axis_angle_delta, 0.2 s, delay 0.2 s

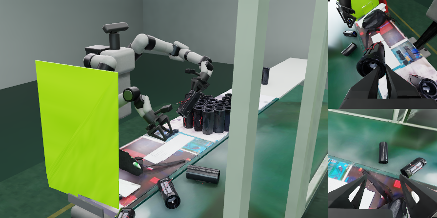R 526 -272 187, 70 18 -69, 25 -97 0, 82. L 430 118 260, -17 -69 -71, -86 45 -24, 15. Camera 1313 -1445 828, -53 77 -34, 82 57 0

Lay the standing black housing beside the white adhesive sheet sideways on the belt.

right position: 1.1 2.4 -0.4; rotation: 0.40 -0.49 0.77 5.5; gripper: 8.3
left position: 0.0 0.0 0.0; rotation: 0.03 -0.09 -1.00 0.1; gripper: 0.0
